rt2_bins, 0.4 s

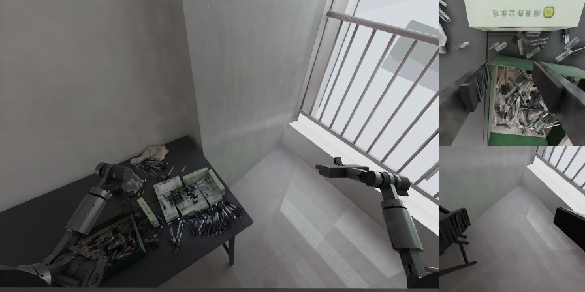R 702 -503 236, 73 2 -68, 1 -100 -2, 96. L 540 465 142, 0 1 -100, -75 -66 0, 45. Base. Camera 58 -1 1055, 70 3 -72, 1 -100 -3

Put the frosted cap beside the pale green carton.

0 128 128 128 128 128 128 0 123 134 124 126 127 126 134 128 128 128
